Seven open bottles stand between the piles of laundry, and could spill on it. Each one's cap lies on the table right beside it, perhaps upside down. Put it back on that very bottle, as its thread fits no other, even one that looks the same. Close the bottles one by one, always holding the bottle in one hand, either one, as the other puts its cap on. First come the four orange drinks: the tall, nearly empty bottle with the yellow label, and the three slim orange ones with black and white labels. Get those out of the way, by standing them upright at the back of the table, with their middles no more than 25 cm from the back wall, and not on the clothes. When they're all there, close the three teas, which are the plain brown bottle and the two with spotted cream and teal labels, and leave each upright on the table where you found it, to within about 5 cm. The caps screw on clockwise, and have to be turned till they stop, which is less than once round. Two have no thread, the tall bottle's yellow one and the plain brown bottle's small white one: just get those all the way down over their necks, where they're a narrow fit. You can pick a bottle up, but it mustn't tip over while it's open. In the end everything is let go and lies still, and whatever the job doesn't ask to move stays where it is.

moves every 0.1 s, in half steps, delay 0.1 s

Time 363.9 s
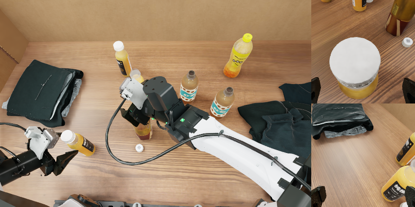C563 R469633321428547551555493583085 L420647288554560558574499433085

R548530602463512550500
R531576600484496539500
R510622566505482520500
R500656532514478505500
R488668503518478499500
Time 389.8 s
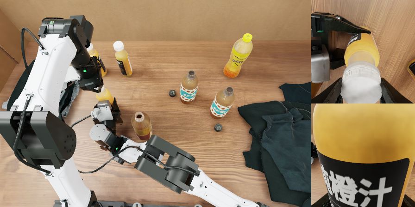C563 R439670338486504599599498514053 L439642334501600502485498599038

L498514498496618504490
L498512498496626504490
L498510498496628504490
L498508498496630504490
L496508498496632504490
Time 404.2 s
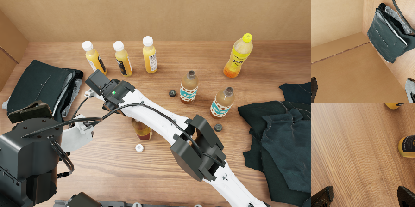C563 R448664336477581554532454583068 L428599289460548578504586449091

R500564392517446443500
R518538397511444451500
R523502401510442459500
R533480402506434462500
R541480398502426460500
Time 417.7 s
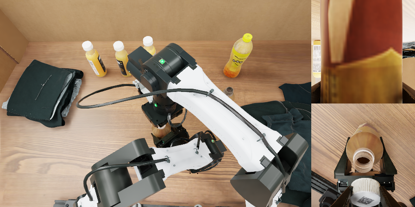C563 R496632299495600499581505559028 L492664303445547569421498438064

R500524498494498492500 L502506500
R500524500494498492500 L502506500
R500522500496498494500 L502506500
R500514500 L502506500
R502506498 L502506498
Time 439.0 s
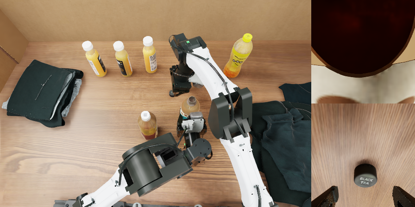C563 R506679351477597498508500400060 L519668325495503600600501505055

R486540497 L498506498
R493542490494500498500 L498506498
R501538486492500498500 L498506498
R503532484492500498500 L498506498
R505524484492500498500 L498506498
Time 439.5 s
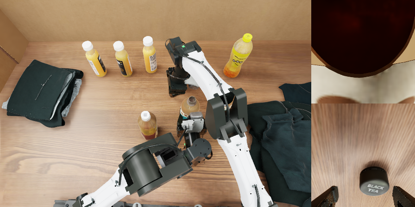C563 R504683353476597500508502400060 L519668325495503600600501505055

R505518486492500496500 L498506498
R505514488494500496500 L498506500
R504512492 L498506500
R504506492496500498495 L498506498
R504506494498500498495 L498506498
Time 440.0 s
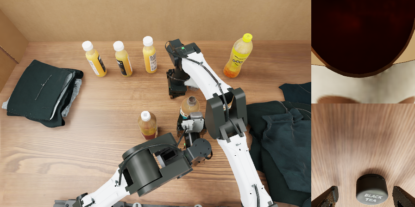C563 R504685352476597498508500400058 L519668325495503600600501505055

R504506494498500498488 L498506498
R504504492496500498490 L498506500
R502500496498500498487 L498506500
R500500498500500500491 L498506498
R500500502502500500489 L498506498
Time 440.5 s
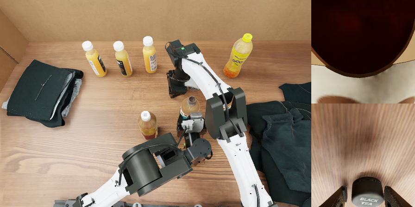C563 R504685351477597497508499400040 L519668325495503600600501505055

R500500500500500500493 L498506498
R502500498500500500490 L498506498
R502500498500500500492 L498506498
R502500498500500500492 L498506498
R502500498500500500492 L498506500
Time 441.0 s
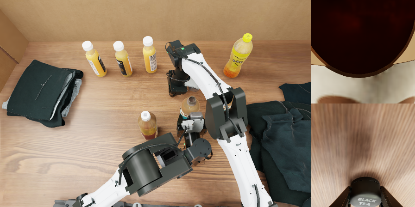C563 R504686351477597497508499400030 L519668325495503600600501505055

R506480500500500500493 L498506498
R510458499 L498506498
R512440503506484500490 L498506498
R507426522520468503490 L498506500
R502424530534440506490 L498506500
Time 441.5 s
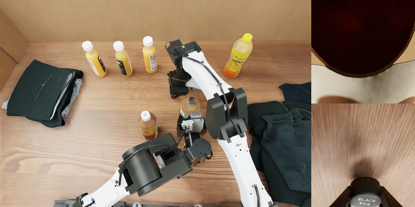C563 R505681348478597493513496401029 L519668325495503600600501505055

R503426524538418504490 L498506498
R505412520544402504490 L498506498
R507394520550392501490 L498506498
R509382516552388499490 L498506500
R509384514552384495490 L498506498
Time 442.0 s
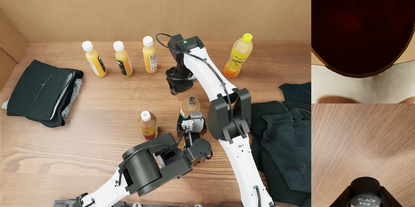C563 R506672348478598497562512423029 L519668325495503600600501505055

R512394503547384489490 L498506498
R512400497545382486490 L498506498
R508398492545382484490 L498506500
R507394490545382482490 L498506500
R509394485543382480490 L498506498
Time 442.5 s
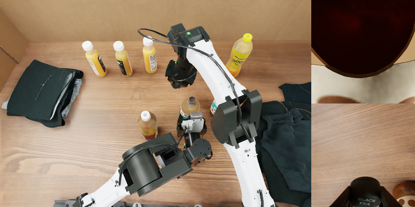C563 R508660346483598504597517484029 L519668325495503600600501505055

R511394485541382478490 L498506498
R513398483539382476490 L498506498
R513398483539382476490 L498506500
R513398481539382474490 L498506500
R513398479537384472490 L498506498
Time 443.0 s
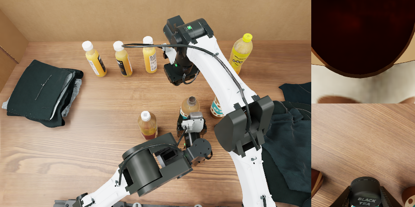C563 R509646341490599511584503554029 L519668325495503600600501505055

R515400475534384470490 L498506498
R517406475530384468490 L498506498
R520416471526384465490 L498506498
R524422469524384463490 L498506498
R528434462518384461490 L498506500
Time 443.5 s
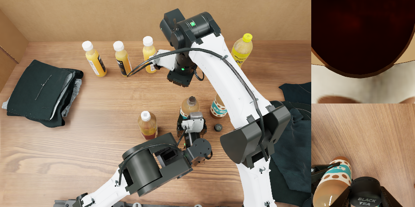C563 R511635335497598517534485593029 L519668325495503600600501505055

R532444458512384461490 L498506500
R534462456504386460490 L498506498
R536474454498388458490 L498506498
R536486456494394460490 L498506498
R534490458492400462490 L498506500
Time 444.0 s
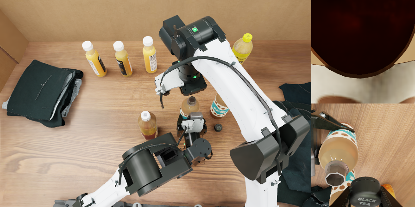C563 R516633324510598515457491590029 L519668325495503600600501505055

R528486468494418472490 L498506498
R523482479497434478490 L498506498
R516476491503458488490 L498506498
R510472499506474496490 L498506500
R504470504508486500490 L498506500
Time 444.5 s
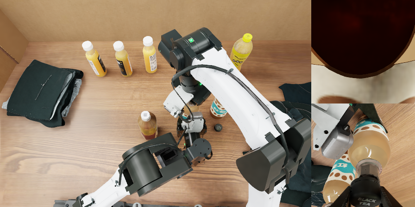C563 R520636319519598511428506569029 L519668325495503600600501505055

R502468504510492501490 L498506498
R502468504510494501490 L498506498
R502468504510496501490 L498506498
R502472504510496503490 L498506500
R498478506508498504490 L498506498
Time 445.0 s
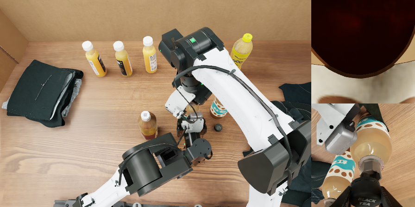C563 R521634319518597514425505566029 L519668325495503600600501505055

R498488504 L498506498
R498496506 L498506498
R496498506 L498506498
R496498506 L498506500
R496498506 L498506500
R498500504 L498506498
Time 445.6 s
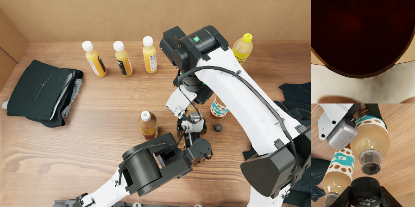C563 R521632319517597516425503566029 L519668325495503600600500505055

L498506498
L498506498
L498506500
L498506500
L498506498
L498506498
L498506498
L498506498
L498506498
R496516500 L498506500
R490530503 L498506500
R494538496 L498506498
R501542486492500494490 L498506498
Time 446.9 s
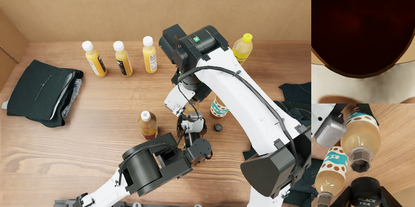C563 R519633322515597519425499566029 L519668325495503600600500505055

R505538484492500494490 L498506498
R505534484492500496490 L498506498
R505528484494500496490 L498506498
R505524484494500496490 L498506500
R505524484494500496490 L498506500
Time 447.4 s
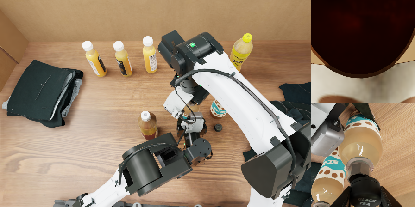C563 R519637321516597519424500566029 L519668325495503600600500505055

R505524486494502496490 L498506498
R505522488494502496515 L498506498
R505520488494502496515 L498506498
R505522486480502505510 L498506500
R505522484469500516500 L498506500
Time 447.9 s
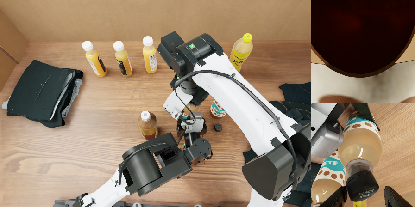C563 R519637321516597519424499565043 L519668325495503600600500505055

R499520486463500524500 L498506498
R498512492464500530500 L498506498
R498508492471498522500 L498506498
R495510490481496515500 L498506500
R495508490488496509495 L498506498
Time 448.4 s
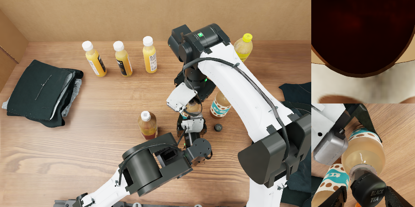C563 R519639320504600503425501566043 L519668325495503600600500505055

R497506490490498505495 L498506498
R500506492492500504500 L498506498
R504506494492500502500 L496506500
R504506496494500500500 L498506500
R504506498 L498506498
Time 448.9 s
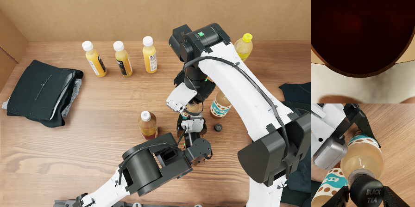C563 R518639319501600500424501565039 L519668325495503600600500505055

R504504498496500498483 L498506498
R506502500498500498483 L498506498
R508502500498500498488 L498506498
R506502500500502496488 L498506498
R506502498500502496488 L498506498
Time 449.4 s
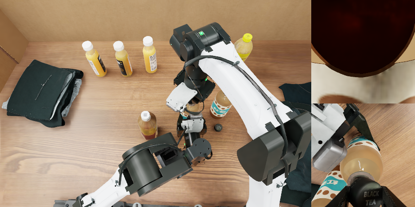C563 R517639319499600499424500565034 L519668325495503600600500505055

R506502498 L498506500
R506504498 L498506498
R506510500 L498504498
R506516500 L498506498
R506522498 L498504498
R506526498 L498504498
R506526498 L498504500498500502514
R506526498 L498504498
R506526498496500494490 L498502500500500500496
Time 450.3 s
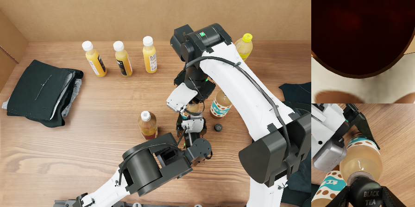C563 R518639319499600500424499565034 L519672325496506600600506504067

R506526498496500494490 L502476504504498492488
R506526498496500494490 L498470504506494492494
R506526498496500494490 L498470502506494492500
R506526498496500494490 L498472502506494492500
R506526498496500494490 L498472504506494492500
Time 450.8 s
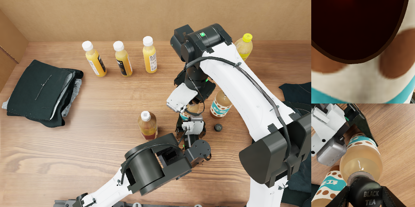C563 R518639319499600500424499565034 L519673324497506600600506502059

R506526498496516494490 L498472504506494492500
R506526500496532494490 L498474504504494492500
R506526500496564494490 L500474502504496492500
R506526500494590496490 L498474502504496492500
R504526498494610496490 L498474504504496494500
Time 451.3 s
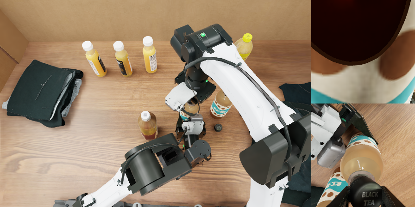C563 R518639319499600501439499579033 L519673324497506600600506503059

R502526498494622498490 L500476504504496494500
R502526498494628498490 L502476502504498494500
R500526496492630500490 L504478504504498494500
R496526496492632502490 L502480504504498496500
R494526496492634504490 L504482504
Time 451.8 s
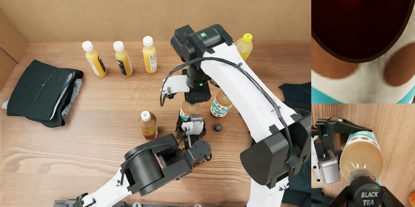C563 R520639320502600502505498600032 L519672324496506600600505504059

R490528497492636504490 L504486504
R490528497494636504490 L502488502502500496506
R488528501494628506490 L502492502
R488528501494616506490 L504494502
R486528501494588506490 L502496502
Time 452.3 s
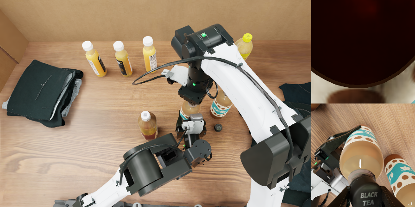C563 R521639318503600500566498575032 L519670324496505600600504504060

R486528503494562504490
R486528503494540504490
R486528505494528506490
R484528505494520506490
R484528503494516506490
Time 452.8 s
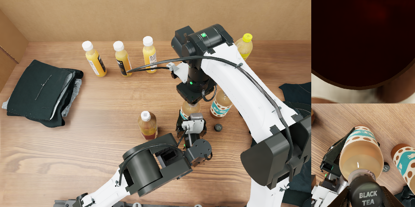C563 R521639318503600500580498560032 L519670325495504600600503505059

R486528505494514504490
R486528505494512504490
R486528505494510506490
R484528503494510506490 L502504500
R484528503494510506490 L502504500
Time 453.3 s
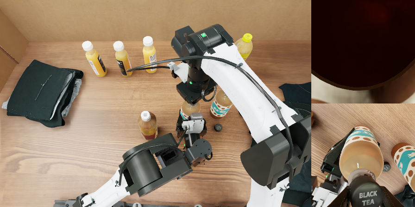C563 R521639318503600500581497558032 L519669325495504600600503505059

R486528505494510504490 L502504500
R486528503494508504490 L502504500
R486520503494508504490 L502504500500500500490
R486512503494508506490
R484508505494508506490 L502504500500500500486
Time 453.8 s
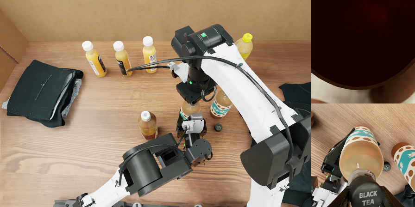C563 R521639318503600500582497558032 L519669325495504600600503505057

R484504507496508506490 L502504500500502500487
R484502507496496506490 L502504500500502500488
R484500507498484508490
R482500507498456508490
R484500507498432508490
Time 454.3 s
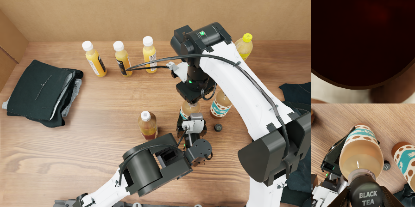C563 R521639318504600498578498563032 L519669325494504600600503505057

R484498507498406508490 L502504500
R484496507498390508490 L504504500
R484496507500378508490 L504504500
R484494507500372508490 L504506500
R486494507498368508490 L504506500
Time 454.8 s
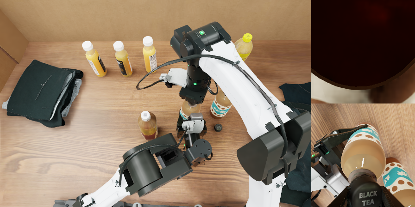C563 R520639318504600497528501596032 L519669324495504600600503505057

R484494507498368508490 L502504500
R484492507498370508490 L500506500
R486494507500370508490 L498506500
R488492507500380508490 L498506500
R488492505500390508490 L498506500
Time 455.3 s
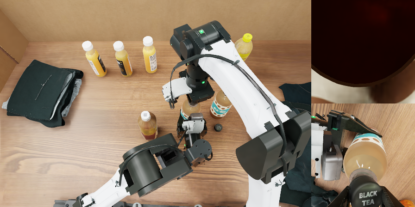C563 R520639318504600497454504589032 L520669324496504600600502504057

R488492505502418508490 L496506500
R488492507502442508490 L496506500
R488492507502464506490 L496506500
R488490507502478506490 L496506500
R488492507504486506490 L496506500
